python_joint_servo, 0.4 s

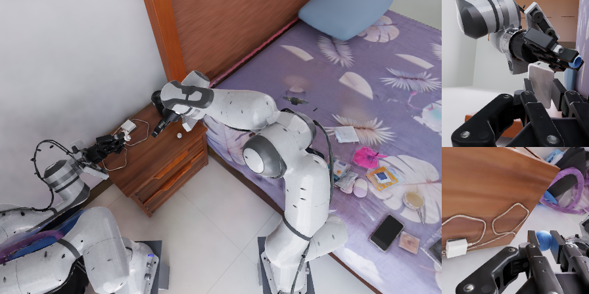R joints 16 29 23 -99 42 131 -57, 489 221 213, -24 64 -73, -84 23 48, 22. L joints -64 -72 110 -140 -36 117 44, 448 340 254, 36 -88 30, 15 -27 -95, 29. Camera -141 -49 1135, 51 -1 -86, -3 -100 -1
right.servo_j([0.288, 0.501, 0.409, -1.730, 0.733, 2.284, -1.002])
right.gripper.move(0.022)
left.servo_j([-1.121, -1.262, 1.920, -2.438, -0.634, 2.051, 0.770])
left.gripper.move(0.029)

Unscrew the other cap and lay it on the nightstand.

right.servo_j([0.527, 0.627, 0.192, -1.569, 0.367, 2.336, -0.537])
right.gripper.move(0.000)
left.servo_j([-0.949, -0.888, 1.625, -2.532, -0.525, 2.186, 0.583])
left.gripper.move(0.000)
